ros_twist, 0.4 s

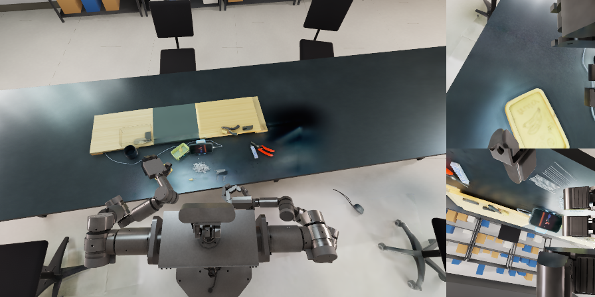R 302 -132 115, 94 4 -34, -4 -97 -24, 43, tips -59 -64 138, -69 -114 135, -45 -132 134, -6 -90 64. L 417 333 85, -12 5 -99, 53 85 -2, 97, tips -59 61 142, -81 168 130, -60 196 128, -11 105 32. Camera -94 -28 1317, 47 -3 -88, -2 -100 2

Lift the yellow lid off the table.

right_twist: {linear: {x: 0.000, y: 0.000, z: 0.000}, angular: {x: 0.00, y: 0.00, z: 0.00}}
right_gripper: {position: 0.046}
right_thumb: {thumb_x: 0.000, thumb_y: 0.000, thumb_z: 0.000}
right_index: {index_x: 0.000, index_y: 0.000, index_z: 0.000}
right_middle: {middle_x: 0.000, middle_y: 0.000, middle_z: 0.000}
right_ring: {ring_x: 0.000, ring_y: 0.000, ring_z: 0.000}
left_twist: {linear: {x: -0.013, y: 0.019, z: -0.113}, angular: {x: -0.02, y: -0.02, z: -0.03}}
left_gripper: {position: 0.099}
left_thumb: {thumb_x: 0.000, thumb_y: 0.000, thumb_z: 0.000}
left_index: {index_x: 0.000, index_y: 0.000, index_z: 0.000}
left_middle: {middle_x: 0.000, middle_y: 0.000, middle_z: 0.000}
left_ring: {ring_x: 0.000, ring_y: 0.000, ring_z: 0.000}
